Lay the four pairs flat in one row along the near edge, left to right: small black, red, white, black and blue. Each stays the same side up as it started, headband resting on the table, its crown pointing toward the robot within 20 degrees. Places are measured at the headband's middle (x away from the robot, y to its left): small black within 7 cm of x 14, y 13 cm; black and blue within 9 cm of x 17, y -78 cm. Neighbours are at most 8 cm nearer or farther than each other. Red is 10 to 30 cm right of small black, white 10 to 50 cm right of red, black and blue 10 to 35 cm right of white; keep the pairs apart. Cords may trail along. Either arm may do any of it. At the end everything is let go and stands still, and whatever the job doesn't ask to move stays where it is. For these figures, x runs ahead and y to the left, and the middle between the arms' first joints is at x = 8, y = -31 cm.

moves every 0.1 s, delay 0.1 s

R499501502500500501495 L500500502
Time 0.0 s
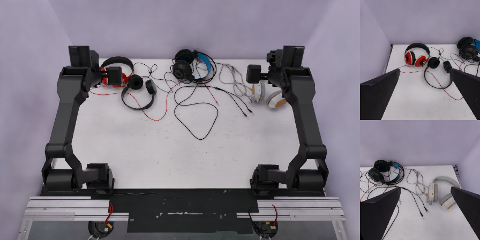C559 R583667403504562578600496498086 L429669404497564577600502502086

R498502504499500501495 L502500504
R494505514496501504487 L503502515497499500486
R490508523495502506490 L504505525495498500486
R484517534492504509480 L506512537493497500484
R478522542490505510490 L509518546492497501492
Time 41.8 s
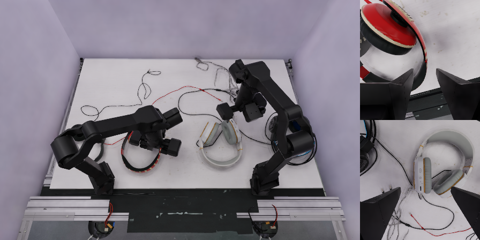C559 R560703372495599489408491462086 L481719344500600498596500471044

L500465501500500500534
L500472500500500500515
L500483501500500500509
L501491500
L501497500
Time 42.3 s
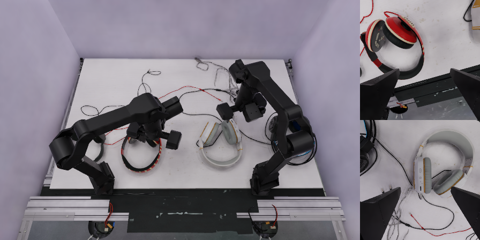C559 R560703372495599489408491462086 L481705345499600497596500471086

hold
hold
hold
hold
hold
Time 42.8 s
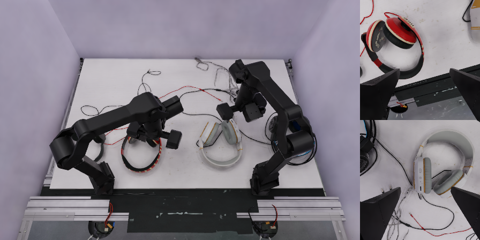C559 R560703372495599489408491462086 L481704345499600497596500471085

hold
hold
hold
hold
hold
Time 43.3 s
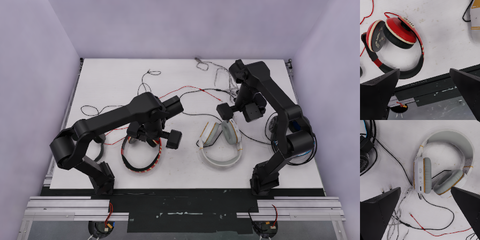C559 R560703372495599489408491462086 L481704345499600497596500471085

hold
hold
hold
hold
hold
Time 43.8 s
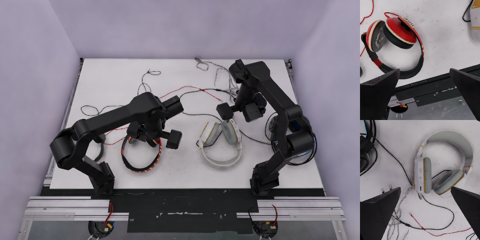C559 R560703372495599489408491462086 L481704345499600497596500471085

done
